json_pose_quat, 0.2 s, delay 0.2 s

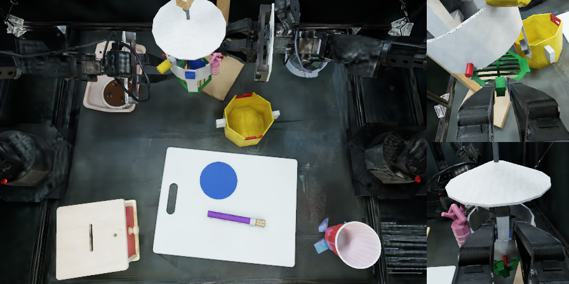R 197 -11 270, 9 99 -5, 99 -10 -6, 14. L 192 89 163, 10 -95 -30, -93 2 -37, 11. Camera -117 2 721, 24 -2 -97, -1 -100 1
{"right": {"position": [0.197, -0.011, 0.270], "rotation": [0.479, -0.548, -0.472, -0.498], "gripper": 0.014}, "left": {"position": [0.192, 0.089, 0.163], "rotation": [0.298, 0.483, -0.647, 0.508], "gripper": 0.011}}

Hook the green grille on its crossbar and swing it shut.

{"right": {"position": [0.197, -0.011, 0.268], "rotation": [0.476, -0.550, -0.473, -0.497], "gripper": 0.000}, "left": {"position": [0.195, 0.089, 0.181], "rotation": [0.392, 0.552, -0.605, 0.419], "gripper": 0.000}}
